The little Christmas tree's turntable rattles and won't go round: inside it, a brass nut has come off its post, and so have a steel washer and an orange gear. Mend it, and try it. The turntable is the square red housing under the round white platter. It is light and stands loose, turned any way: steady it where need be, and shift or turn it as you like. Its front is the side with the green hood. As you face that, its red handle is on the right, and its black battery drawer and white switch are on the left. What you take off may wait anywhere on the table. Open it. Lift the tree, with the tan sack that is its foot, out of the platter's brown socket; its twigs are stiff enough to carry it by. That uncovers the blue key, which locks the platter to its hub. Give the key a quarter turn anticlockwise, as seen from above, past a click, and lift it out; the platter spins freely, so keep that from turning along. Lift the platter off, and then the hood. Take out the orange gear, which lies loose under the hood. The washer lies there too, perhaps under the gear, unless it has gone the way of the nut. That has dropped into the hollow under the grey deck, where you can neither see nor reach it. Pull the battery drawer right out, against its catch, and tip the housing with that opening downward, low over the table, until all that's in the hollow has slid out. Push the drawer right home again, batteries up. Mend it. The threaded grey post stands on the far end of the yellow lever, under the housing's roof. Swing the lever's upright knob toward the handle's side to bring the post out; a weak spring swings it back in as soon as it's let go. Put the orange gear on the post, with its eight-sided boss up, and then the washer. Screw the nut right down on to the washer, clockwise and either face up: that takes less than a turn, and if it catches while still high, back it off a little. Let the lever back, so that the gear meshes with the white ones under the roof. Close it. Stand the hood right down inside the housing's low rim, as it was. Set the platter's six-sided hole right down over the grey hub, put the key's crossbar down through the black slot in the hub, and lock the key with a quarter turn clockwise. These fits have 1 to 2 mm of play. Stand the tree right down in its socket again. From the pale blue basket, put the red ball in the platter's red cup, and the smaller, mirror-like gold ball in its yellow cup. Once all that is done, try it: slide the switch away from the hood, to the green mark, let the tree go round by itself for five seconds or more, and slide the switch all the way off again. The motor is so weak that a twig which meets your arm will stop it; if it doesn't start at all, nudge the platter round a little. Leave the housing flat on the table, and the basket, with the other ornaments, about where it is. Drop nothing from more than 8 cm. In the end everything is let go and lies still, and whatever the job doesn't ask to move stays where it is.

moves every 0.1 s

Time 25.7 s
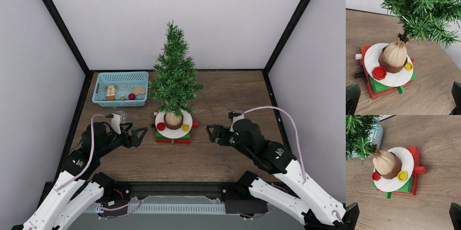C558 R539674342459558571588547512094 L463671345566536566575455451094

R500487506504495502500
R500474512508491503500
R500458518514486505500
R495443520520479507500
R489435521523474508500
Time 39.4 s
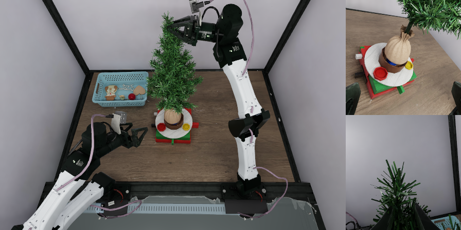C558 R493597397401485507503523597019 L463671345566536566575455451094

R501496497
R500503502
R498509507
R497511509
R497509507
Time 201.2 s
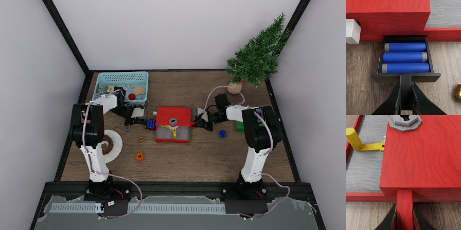C558 R521728377419558505506500600014 L457728380562578496493500400010

L506499500
L506499500
L504497500
L503496500
L503495500
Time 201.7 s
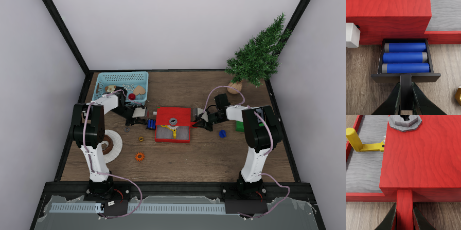C558 R521728376419558505506500600014 L458728380562578495493499400010

L503494500
L503495500501501497500
L503495500501501495500
L503497500500501492500
L504499499500501489500
L506501499500501486500
L507503499499501483500
L508504499499501482500
L510505500499502481500
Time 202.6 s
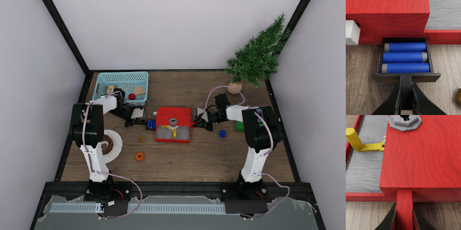C558 R521728376419558505506501600014 L458729380568574496494500400010

L511506500499502480500
L512507500499502480500
L512507499499502480500
L511507499499502480500
L509505499499502484500
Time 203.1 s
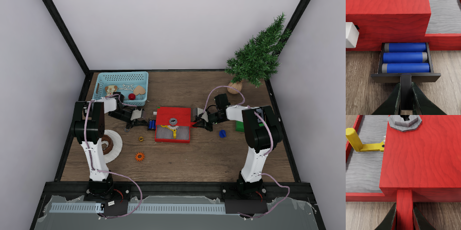C558 R521728376419558505506501600014 L460731380578563495493500400010

L507503499499501487500
L505501499499501491500
L504501499499500492500
L504501499499500492500
L504501499499500492500
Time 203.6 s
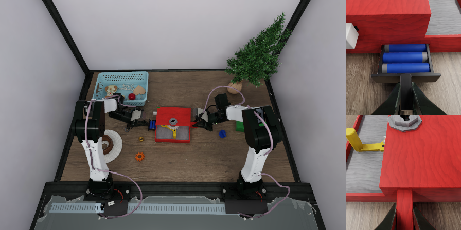C558 R521728376419558505506501600014 L460732380580560495493500400010

L504500499499500493500
L503499499499501495500
L502498500500500497500
L502498500
L501497501
